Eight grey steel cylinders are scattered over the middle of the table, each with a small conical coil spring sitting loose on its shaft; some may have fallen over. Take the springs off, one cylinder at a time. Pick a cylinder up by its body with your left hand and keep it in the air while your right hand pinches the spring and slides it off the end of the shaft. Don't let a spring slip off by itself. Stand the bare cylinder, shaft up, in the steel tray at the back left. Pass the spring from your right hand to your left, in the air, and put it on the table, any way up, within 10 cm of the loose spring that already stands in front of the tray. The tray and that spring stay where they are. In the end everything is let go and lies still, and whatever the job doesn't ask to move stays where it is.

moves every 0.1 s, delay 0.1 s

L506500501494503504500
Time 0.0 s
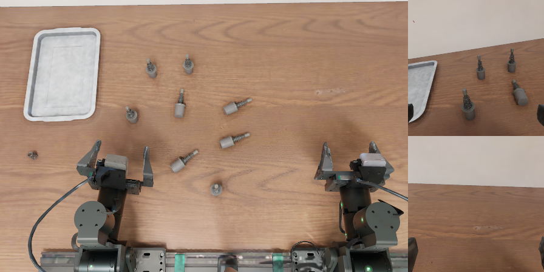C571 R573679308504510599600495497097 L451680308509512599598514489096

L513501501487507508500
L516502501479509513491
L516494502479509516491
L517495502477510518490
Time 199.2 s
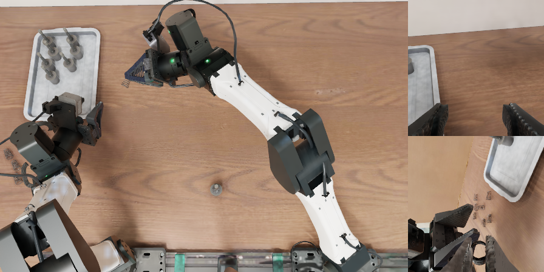C571 R450678349408538497536590526014 L430687337531530590595497469042

L544488494503516501500
L524491514503507501500
L508496517
L499497512
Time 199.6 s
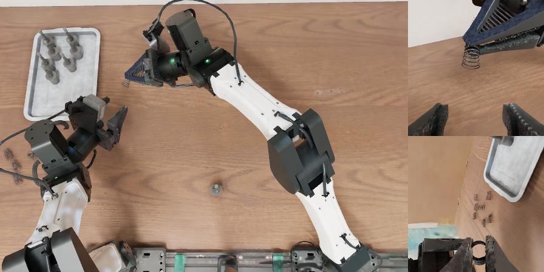C571 R450678349408538497536590526014 L445682335547527584587499451042

L495500506500496500500
L495501504500496500500
L495501504499497501500
L495502503499497501500
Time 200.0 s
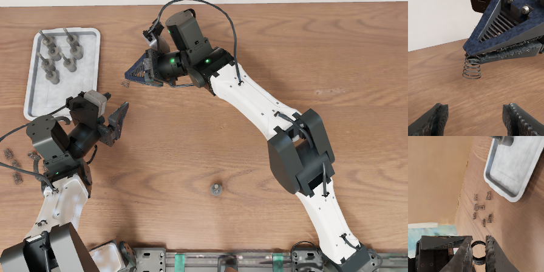C571 R450678349408538497536590526014 L445681336547526584587499451042

L496502503499497501500
L496502503499497501500
L496503503499497501500
L496502503499497501500
L496503503499497501500
L496503503499497501500
L496503503499497501500
L496503503499497501500
L500502514499495501500
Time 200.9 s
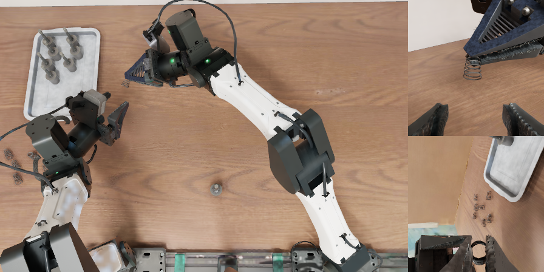C571 R450678349408538497536590526014 L445681336547526584587499451042

L504501526498494501500
L505499530499493502500
L502497529500491502500
L502496517501495500500
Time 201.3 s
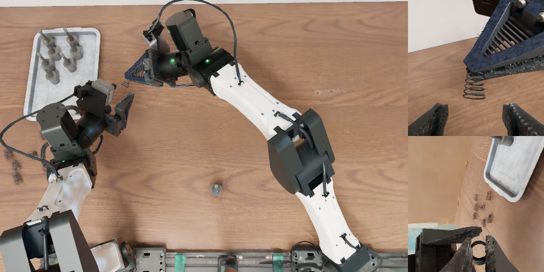C571 R450678349408538497536590526014 L449681344545528585588501453042

L504497507500500498500
L502498501
L502498500
L502498500
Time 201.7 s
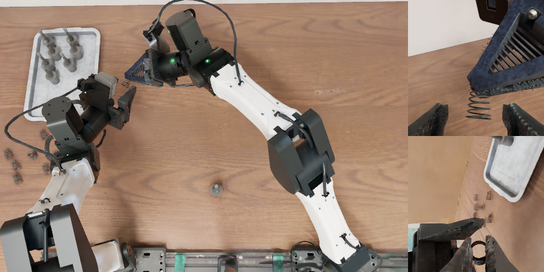C571 R450678349408538497536590526014 L449681346544528586589500455042

L502499500
L502499500
L502499499
L502499499
L502499499
L502499499
L502499500
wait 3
